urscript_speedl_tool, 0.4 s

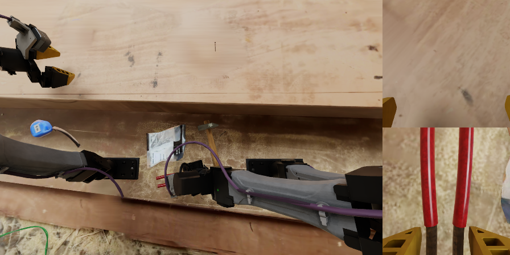R -23 582 -85, -42 90 -7, -24 -4 97, 38. L -419 423 281, 51 77 38, 61 -1 -79, 93. Camera 616, -1 98 17, 100 1 0

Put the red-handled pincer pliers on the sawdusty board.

speedl(in_tool([-0.002, 0.000, 0.001, 0.00, -0.01, 0.01]), a=5) # right
rq_move(255) # right
speedl(in_tool([0.000, 0.000, 0.000, 0.00, 0.00, 0.00]), a=5) # left
rq_move(0) # left
